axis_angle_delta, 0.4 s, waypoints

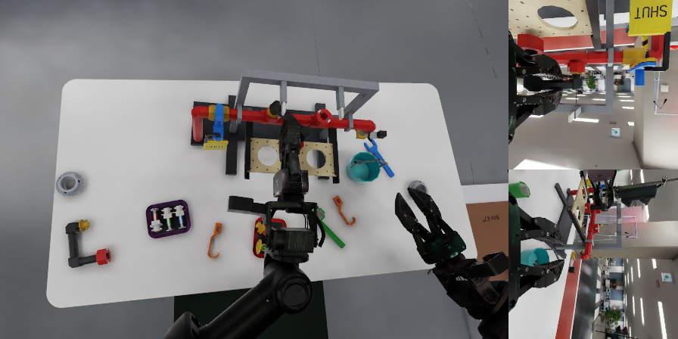R 403 -293 181, 92 38 -10, 38 -93 0, 28. L 566 -5 243, 100 -9 0, 0 0 100, 18. Camera 306 191 850, 24 -17 -95, -7 -98 16

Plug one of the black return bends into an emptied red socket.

right position: -0.1 0.0 0.0; rotation: -0.26 0.97 0.03 0.2; gripper: 2.9
left position: -0.4 0.9 0.0; rotation: -0.04 -0.04 -1.00 13.2; gripper: 0.0
